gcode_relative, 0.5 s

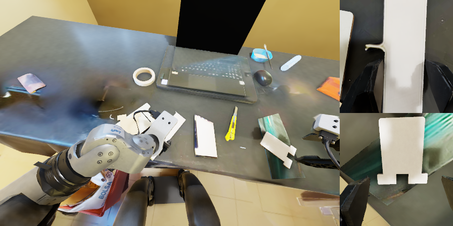R 184 -413 70, 12 13 -98, 69 -72 -1, 79. L 243 6 12, 37 -30 -88, -63 -78 0, 46. Camera 153 3 381, 45 -6 -89, -4 -100 5

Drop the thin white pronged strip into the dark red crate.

T1 G91 G1 X0.0 Y0.0 Z0.0 A0.0 B0.0 C0.0 S79.3
T2 G91 G1 X-4.0 Y9.9 Z39.3 A0.0 B0.0 C-0.1 S33.9
